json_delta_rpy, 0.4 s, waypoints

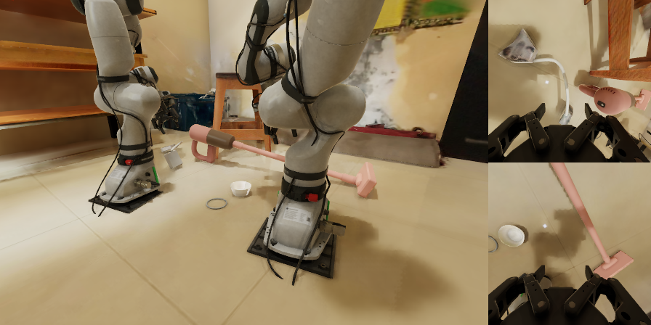R 249 -205 200, 4 -28 -96, 78 -60 21, 89. L 359 463 162, 4 -46 -89, 28 -85 45, 89. Camera -586 -405 415, 86 39 -34, 41 -91 0

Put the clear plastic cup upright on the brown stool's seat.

{"right": {"position": {"x": -35.7, "y": 47.4, "z": -39.4}, "rotation": {"roll": -4.4, "pitch": 7.0, "yaw": 12.5}}, "left": {"position": {"x": 7.3, "y": -2.9, "z": -13.4}, "rotation": {"roll": -2.6, "pitch": 1.3, "yaw": 0.1}}}
